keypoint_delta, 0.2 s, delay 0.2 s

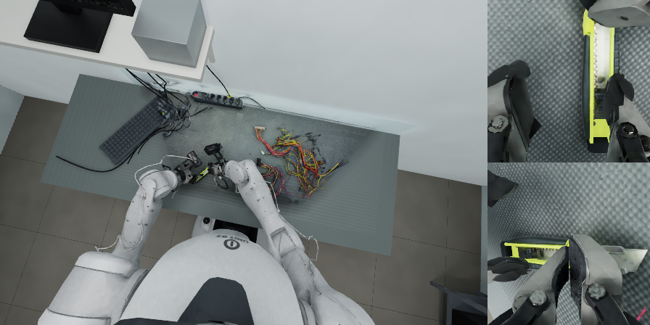R -177 874 97, -72 68 14, 67 62 41, 0. L -233 865 83, 40 86 31, 62 0 -79, 51. Camera 900, 0 99 14, 100 0 0

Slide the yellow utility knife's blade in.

R500503499500500500500500500 L498507499497500505501500497
